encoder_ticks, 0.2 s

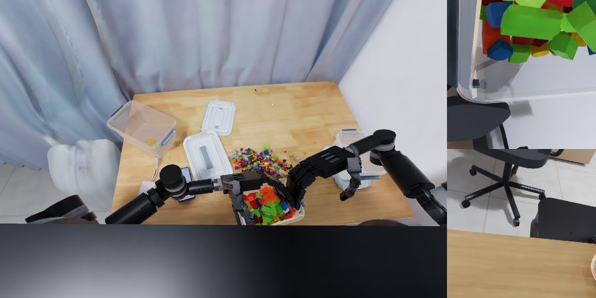R joints 143 -62 -143 -26 129 113 -78, 323 -390 196, -97 23 11, 6 62 -78, 114, tips -36 85 168, 52 206 224, 46 232 198, 41 246 163. L joints 54 95 144 59 59 34 45, 263 -126 193, -69 -62 38, -24 69 69, 113, tips -31 -93 164, 42 -213 209, 33 -236 182, 27 -252 150. Torso joints 18. Base. Camera 114 1 904, 50 1 -86, 1 -100 0
3680,1339,422,1756,3511,3331,1160,114,-36,85,168,52,206,224,46,232,198,41,246,163,2664,3132,3689,2715,2717,2433,2563,113,-31,-93,164,42,-213,209,33,-236,182,27,-252,150,18,0,0,2048

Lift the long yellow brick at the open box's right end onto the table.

3681,1334,417,1772,3511,3334,1148,115,-36,84,168,52,205,223,46,231,197,42,246,163,2665,3135,3685,2701,2707,2442,2582,114,-31,-92,164,42,-213,209,33,-236,182,27,-252,150,18,0,0,2048
